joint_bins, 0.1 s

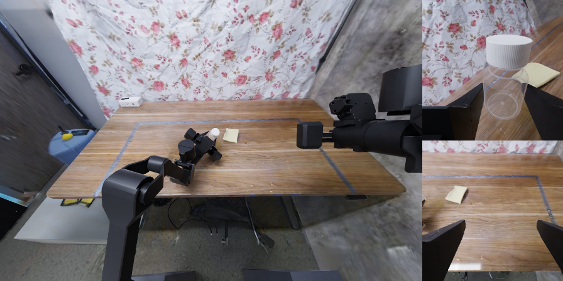R joints -1 69 73 -44 1 -1, 351 -260 279, 76 -3 -65, -2 -100 2, 86. L joints -18 134 64 69 13 32, 542 39 91, 86 -51 -2, -44 -73 -52, 41. Camera 83 40 541, 69 0 -72, -2 -100 -1

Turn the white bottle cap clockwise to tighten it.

128 128 128 128 128 128 255 128 128 127 130 128 131 66
